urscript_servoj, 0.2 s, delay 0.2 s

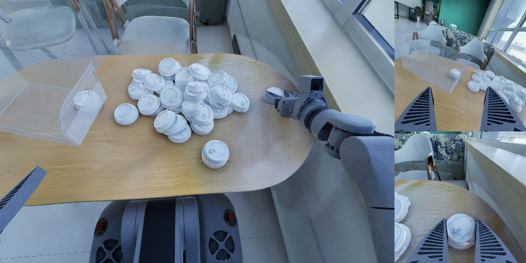R joints -65 -32 6 -93 30 -46 3, 687 -423 24, 82 -1 -57, -1 -100 0, 65. L joints 141 -16 -8 -168 -17 32 -11, 358 250 186, 93 -2 -35, 10 -94 32, 119. Camera 254 -87 545, 48 -5 -88, -6 -100 3
servoj([-1.1393, -0.5621, 0.1073, -1.6302, 0.5233, -0.7945, 0.0604]) # right
rq_move(116) # right
servoj([2.4584, -0.2867, -0.1446, -2.9406, -0.2963, 0.5545, -0.1908]) # left
rq_move(2) # left

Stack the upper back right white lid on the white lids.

servoj([-1.1439, -0.5681, 0.1621, -1.7716, 0.5695, -0.9397, 0.0174]) # right
rq_move(139) # right
